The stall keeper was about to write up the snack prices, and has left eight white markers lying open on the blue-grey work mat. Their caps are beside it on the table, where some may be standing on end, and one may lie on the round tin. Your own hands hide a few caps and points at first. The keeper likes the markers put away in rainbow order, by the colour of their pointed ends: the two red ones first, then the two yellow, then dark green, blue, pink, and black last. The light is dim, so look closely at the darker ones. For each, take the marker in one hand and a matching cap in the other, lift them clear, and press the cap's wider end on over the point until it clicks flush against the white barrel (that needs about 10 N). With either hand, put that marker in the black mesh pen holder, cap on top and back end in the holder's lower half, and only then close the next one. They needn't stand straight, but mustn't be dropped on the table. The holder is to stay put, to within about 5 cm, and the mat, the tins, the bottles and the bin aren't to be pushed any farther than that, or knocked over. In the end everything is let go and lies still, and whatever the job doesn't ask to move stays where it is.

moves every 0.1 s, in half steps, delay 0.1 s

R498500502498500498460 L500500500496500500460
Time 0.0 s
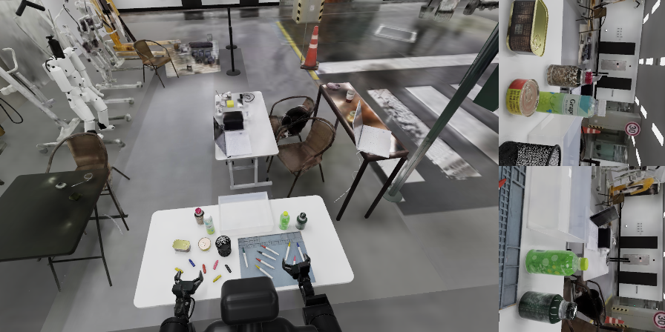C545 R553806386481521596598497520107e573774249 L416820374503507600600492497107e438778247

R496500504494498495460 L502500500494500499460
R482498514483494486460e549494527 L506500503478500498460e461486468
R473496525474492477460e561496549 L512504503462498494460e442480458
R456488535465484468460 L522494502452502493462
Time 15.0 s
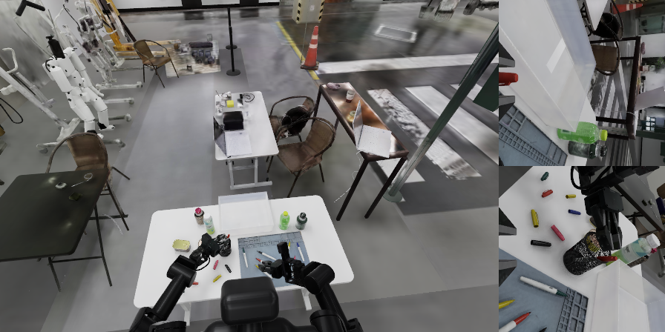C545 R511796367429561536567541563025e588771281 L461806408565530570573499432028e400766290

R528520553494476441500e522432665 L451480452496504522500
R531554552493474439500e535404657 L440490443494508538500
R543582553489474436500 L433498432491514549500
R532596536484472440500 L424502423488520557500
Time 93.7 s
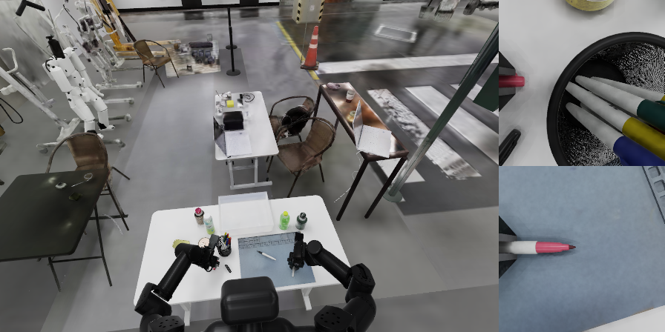C545 R558838378500600500597500476011e601745318 L446837384514597521595493470012e404759309

R501432506 L497432506
R501428510509492513490 L495422510511498491490e455474489
R495432510514484524490 L497420510516498482490e436468475
R481422504521476532490 L499402506523500476490
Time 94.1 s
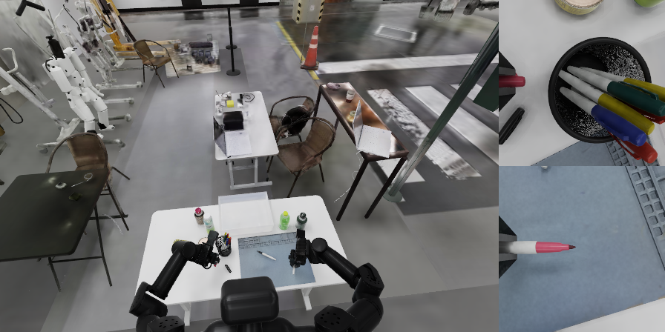C545 R557827378493600502598508480011e606740316 L448824384521595525594487469012e400757307

R460408502528470541490 L524382505528500465490
R427404488531468544490 L552372504528500461490
R400406479533470544490 L572372502528500461490
R374420472537470544490 L590376502531502459490
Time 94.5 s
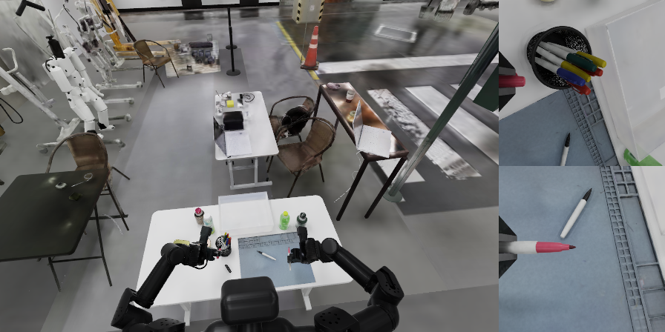C545 R545809377461590517592539506011e615734308 L457800385544580542589470465012e390754298

R370434470540472541490e510518465 L594384502529502459490
R365462463542474541490e498540466 L600416501527502457490
R363480465544476543490 L602444501529502457490
R375494462538480536490 L599478495525502458490
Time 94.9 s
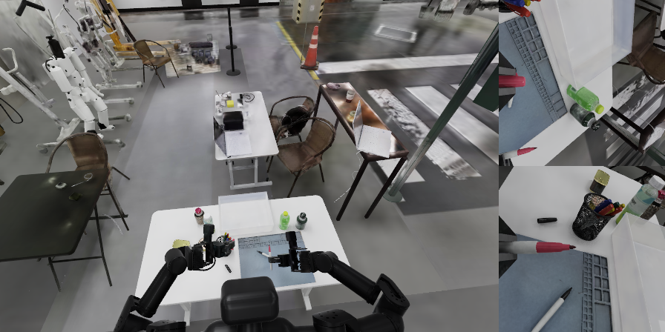C545 R518797373432565532573557539011e617737301 L477778387565552555576453455012e393760292

R387498466535484532490 L599494493523502458490
R422502473524490523490 L577506490515502469490
R454504481513494513490 L555508492508502479490
R484504498506498505490 L526502499505502489490
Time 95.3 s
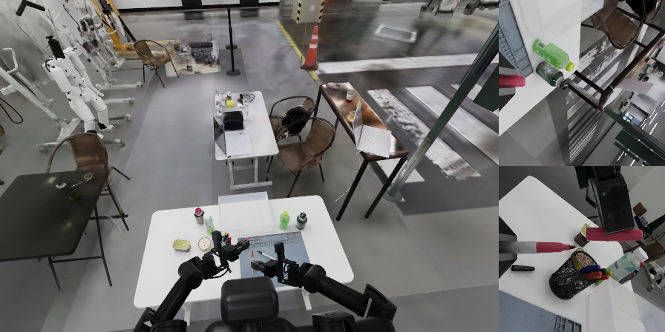C545 R498796367417542536556558559011e612748298 L494776386576525560562443445012e403769285

R496502502 L510502499
hold
hold
hold
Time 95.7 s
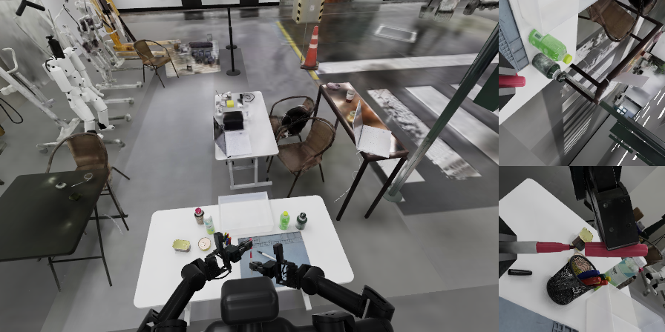C545 R497796366416541536554558560011e611749298 L497777386577521560559442444012e405771284

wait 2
L498500502
L498500500
L497506492
L498512486
L499524476
L501530470
L504536464
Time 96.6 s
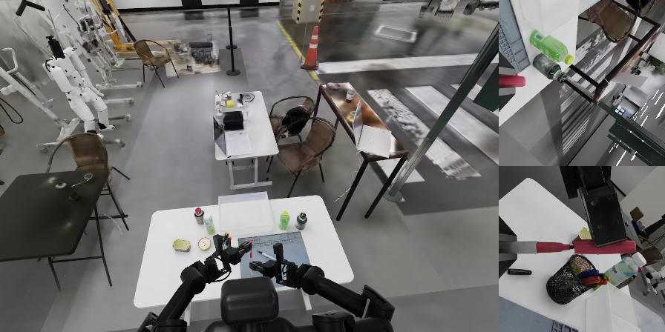C545 R497796367416541537555558560011e611749298 L496780383577521560560442444012e404771280

L504536464
L504542462
L506542464496502502490
L508544463494504503490
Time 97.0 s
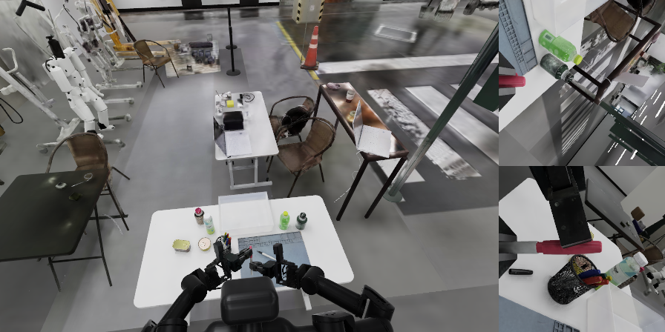C545 R497797366416541536555558560011e611749298 L497784378577520561560443444012e404771275

R500494504 L511550457491506505490
R499492506 L510546461491506505490
R501486512 L512544465491506505490
R500482516506502505490 L511538469491506505490
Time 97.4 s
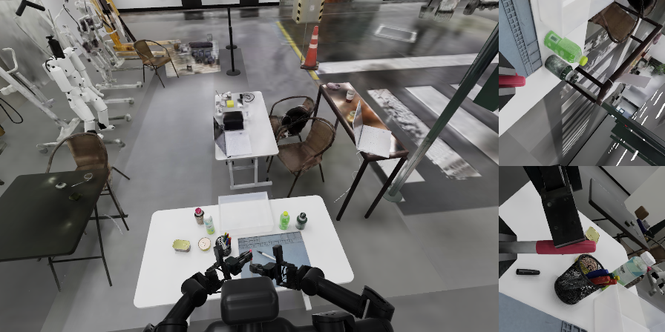C545 R497799364416543534555559560011e611749297 L497787376576520561560443444012e403771273

R498482516506504505490 L511536469492506503490
R498480518506504503490 L511536471492506503490
R498480520506504503490 L511534473492506503490
R500478520506502503490 L511534473492506503490
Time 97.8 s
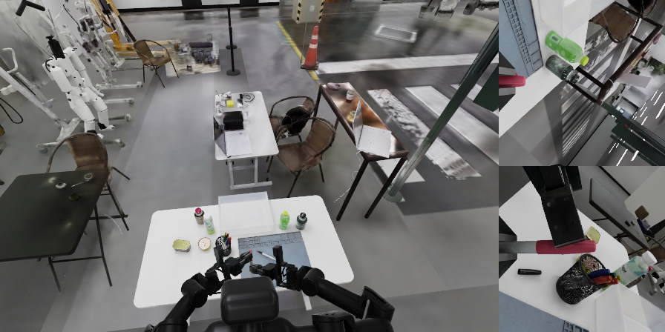C545 R497799364416543535555559559011e611749297 L497787375576520561560443444012e403771272

R500478520506502505490 L511534473492506503490
R500478520506502505490 L511532473492506503490
R498478520506504503490 L511532473491506505490
R498478520506504503490 L511532473491506505490
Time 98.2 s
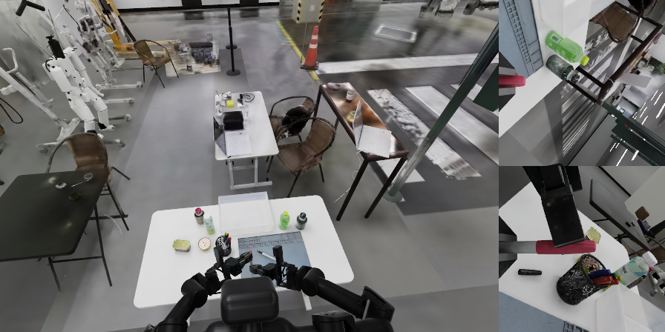C545 R497799364416543534554559560011e611749297 L497787375576520561560443444012e403771272

R500478520506502505490 L511532473492506503490
R500478520506502505490 L511532473492506503490
R500478520506504503490 L511532473492506503490
R500478520506504503490 L511532473492506503490
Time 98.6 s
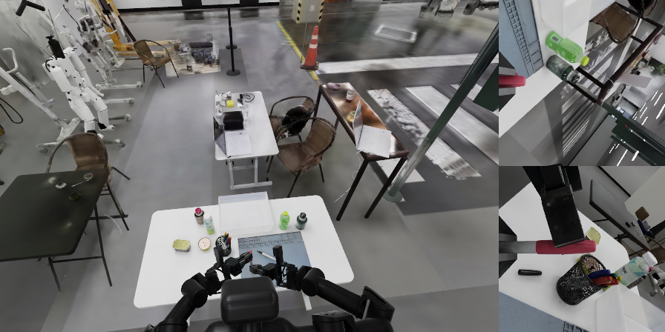C545 R497799364416543534554559560011e611749297 L497787375576520561560443444012e403771272

R500478520506504503490 L511532473492506503490
R500478520506502503490 L511532473492506503490
R500478520506502505490 L508524481494506503490
R500478520506502505490 L507514489494506503490
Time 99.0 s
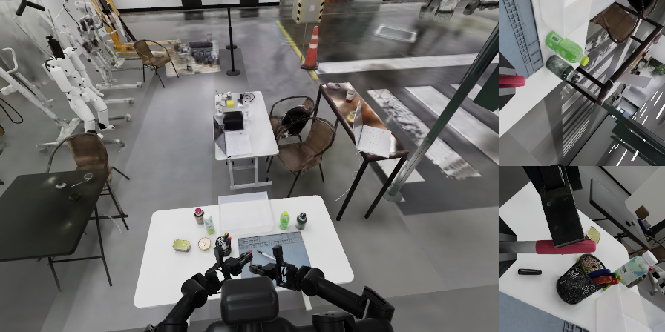C545 R497799364416543534554559560011e611749297 L497787375576520561560443444012e403771273

R500478520506504503515 L504494504496504502490
R498478518506504503515 L498478520498500498490
R505482511504502502512 L494480519502500500490
R511496489 L488484521506498501490
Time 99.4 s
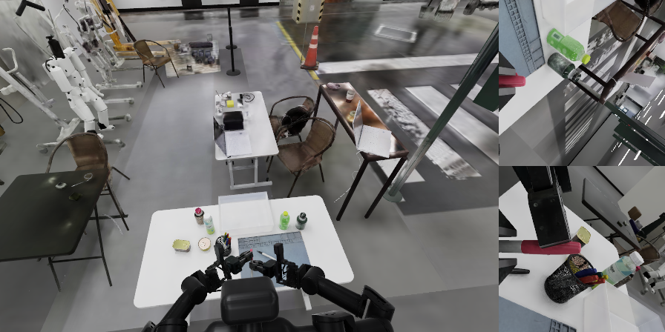C545 R497796367416540537555558560023e612748297 L497785377577521560559442444012e403771275

R530490483 L469490531513498505490
R543482476 L449490547521498510490
R536486480 L422484570532496518490
R522492484 L406482584538494520490
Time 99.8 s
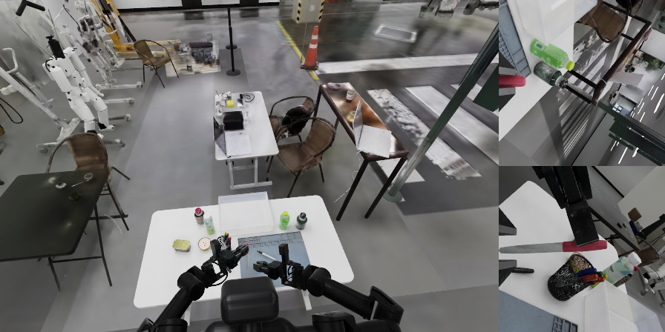C545 R504793364416540537554558560025e616744295 L490783384576517563562452438012e401769278

R507498491 L398486592540492522490
R503502494 L398490592540492522490
R499502494 L404496586536492522490
R498502496 L409498581532492520490
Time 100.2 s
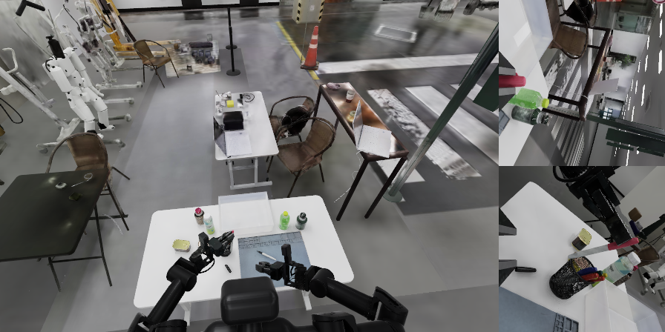C545 R506792363416540537554558560025e618741294 L471780402571509570570482431012e398767284

R500502496 L435502559523494515490
R500504496 L455508539515494510490e518506518
R500504496 L478528518508498505490e523514507
L489548505
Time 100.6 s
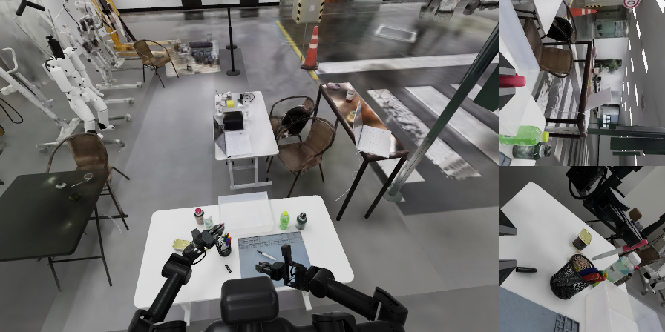C545 R506792363416540537554558560025e618741294 L459782412568505573573500432012e400767289

L494568497
L495582493
L497586494
L496578496
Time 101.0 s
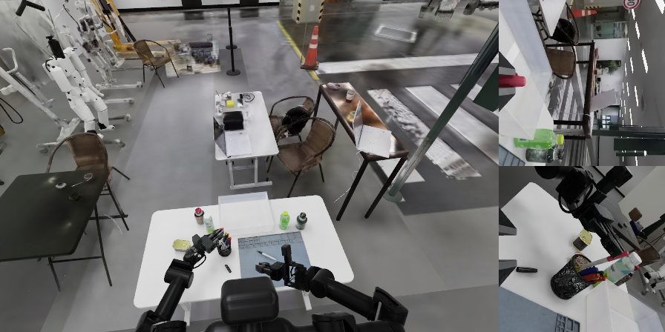C545 R506792363416540537554559560025e618741293 L457796412568505574574500432012e406770290

L498556498
L498536498
L500514500
L500506500
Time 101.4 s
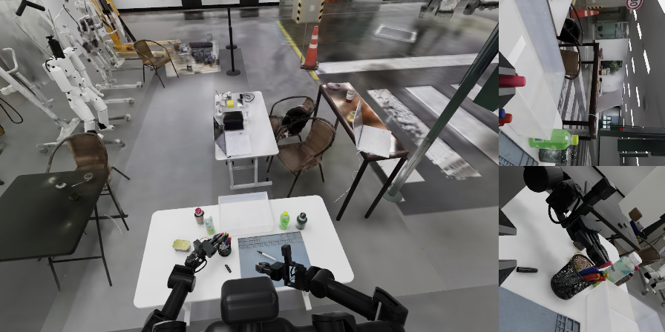C545 R506792363416540537554559560025e618741293 L456806411567505574574500433012e411772292

hold
hold
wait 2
R502500504500500496500 L502500500500500500518
R503500508501498492500 L502500500500500500518
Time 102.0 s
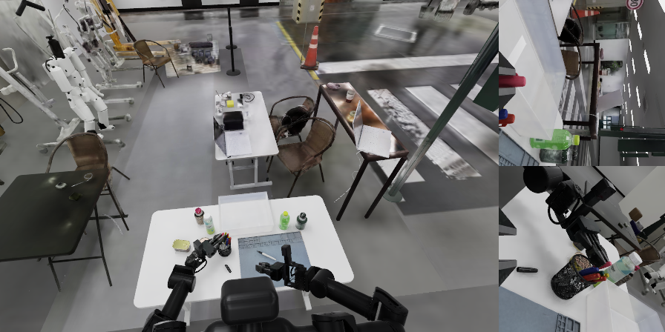C545 R506793363416541537555558560025e617741294 L456806411567505574574500433013e412772292

R513498528502494478500 L498498498500500500514
R523496545504492464500 L494496495
R535490570505488452500 L480488480
R540490581504482444500 L467480466
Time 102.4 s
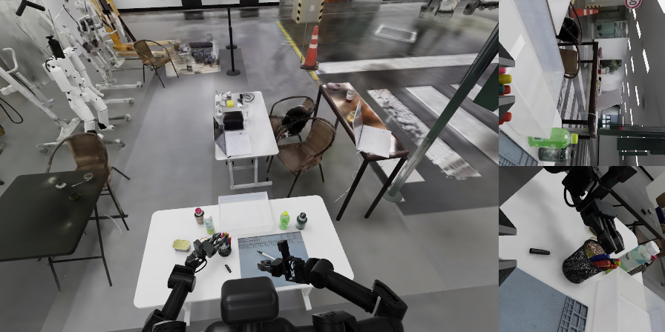C545 R511795368427562530563543564025e614739303 L456804410568505573573500432028e409771290

R540504591502478442500 L468482460490496501500
R538522591500478442500 L478488459480496502500
R539556585496476441500 L499496456462492502500
R538578579494474443500 L513502457450488501500
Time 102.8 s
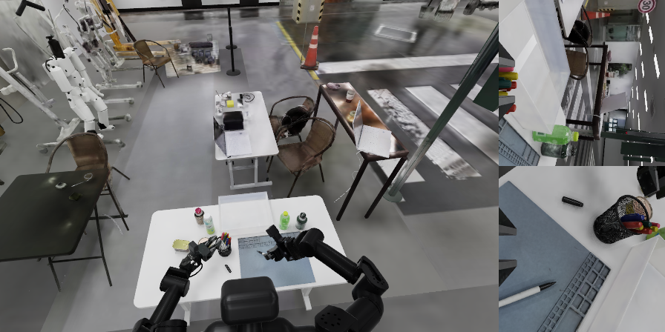C545 R519801383452585520565518574025e603737321 L452802404565514575576492435028e401769282

R530596558488472444500 L525498450446486500500
R522600541484472444500 L523496452443480502500
R514584522485476452500 L523500452443476504500
R511566509488480462500 L523504456445474504500
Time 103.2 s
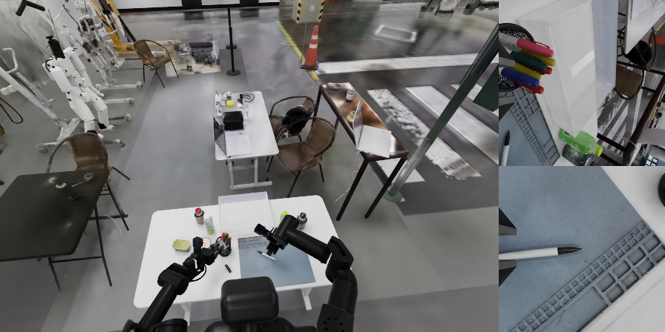C545 R524821393486599505552503586025e581734339 L456804394554546570584468457028e395765278

R511540507494488477500 L526516461449470505500
R506518505497496488500 L526526465451466505500e586552519
R505502507 L530538461451462505500e605556513
R500498504 L528544463453458505500
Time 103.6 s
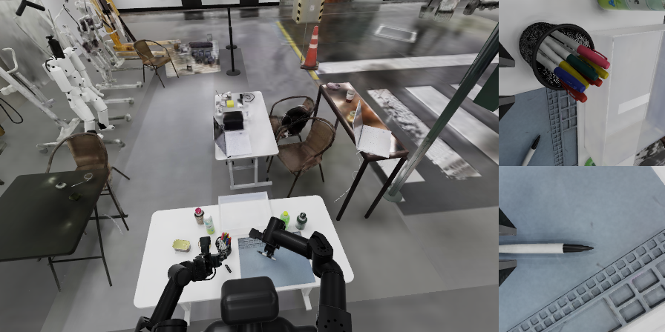C545 R525828393500600500545500589025e568732343 L460811384534575557593463493028e406771281

R502498504 L530550461455458507500
L528550463457456509500
Re502486504 L526550469460454512500e561512513
Re501484506 L523550476462456512500e548504523
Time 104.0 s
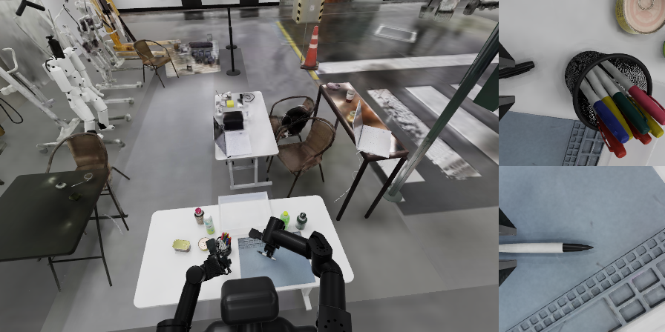C545 R525828393500600500545500589025e567732344 L464821376511592537590475536028e424778283

R503496506 L511540487472468513500
L510528497481474512500
L502514500489486509500e404458568
L480514498495496513500e435468545
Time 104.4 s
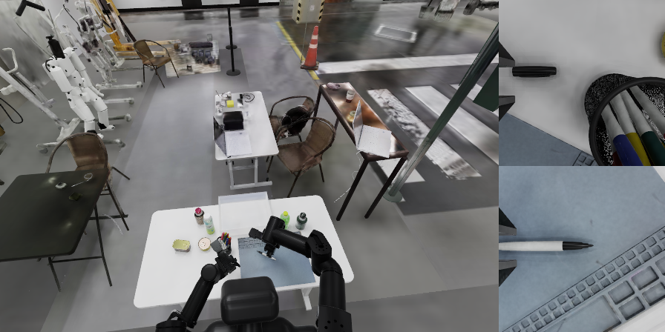C545 R525828394501600500545500589025e567731344 L468828374500598520579488559028e425777290

L486506500499500508500
hold
hold
hold
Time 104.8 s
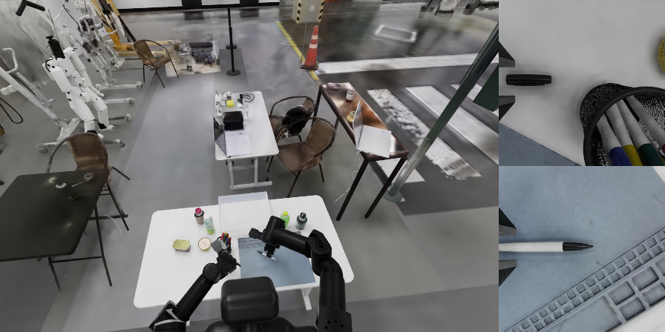C545 R525828394501600500545500589025e567730344 L466829374495598519579492560029e418773295

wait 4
R498502500 L498504502
R498506500 L496506502
R492522501500498502500 L493518509
R490536501 L490530515498500500500e490488519
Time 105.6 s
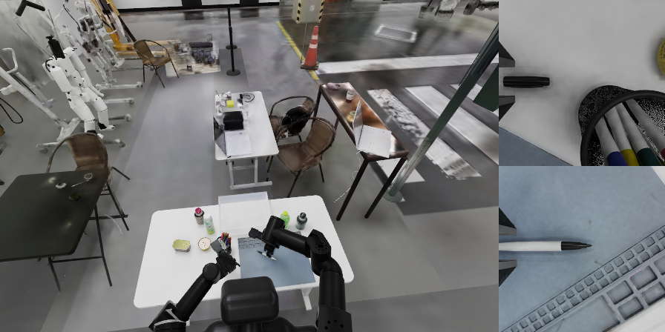C545 R525829394500600500545500589025e566731344 L466830374495598519579493561029e418773295

R490546499 L488538517e489486523
R490548501 L486538521
R494536499 L490528515
R498524498 L497516510
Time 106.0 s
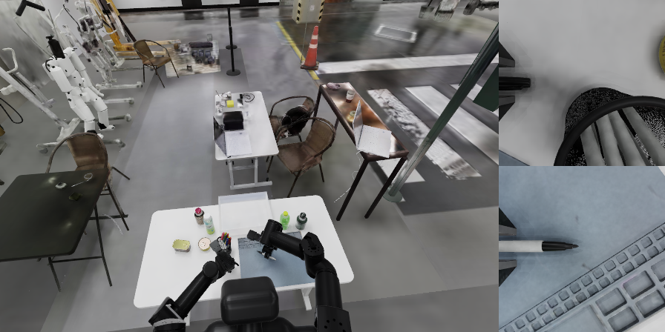C545 R522837395499600500545500589025e561734344 L463837378495598518579493561029e417771299

R500512500 L504506504
R498506498 L504502500
R500502498500500500475 L504500500500500498472
R500502498500500500475 L504500500500500498472
